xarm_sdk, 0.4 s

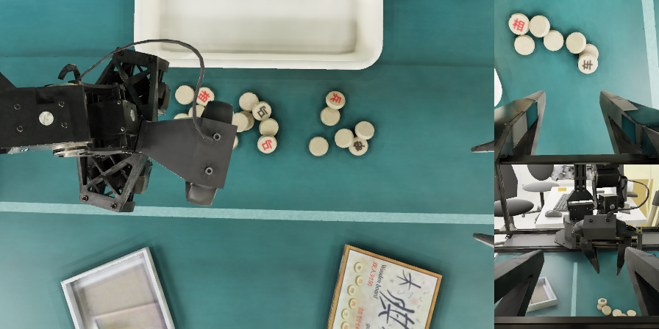R 1 -183 331, 0 100 7, 100 0 -1, 61. L 61 115 120, 3 -15 -99, -97 22 -7, 40. Camera -10 2 863, 5 1 -100, 2 -100 -1
right.set_servo_cartesian([0.5, -183.0, 331.2, -6.3, -86.2, -83.7])
right.set_gripper_position(850)
left.set_servo_cartesian([60.8, 114.8, 120.3, -176.1, -8.2, -103.5])
left.set_gripper_position(556)

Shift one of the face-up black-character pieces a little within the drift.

right.set_servo_cartesian([0.5, -182.9, 331.4, -6.3, -86.2, -83.7])
left.set_servo_cartesian([69.3, 110.0, 101.5, -179.3, -0.4, -104.8])
left.set_gripper_position(547)
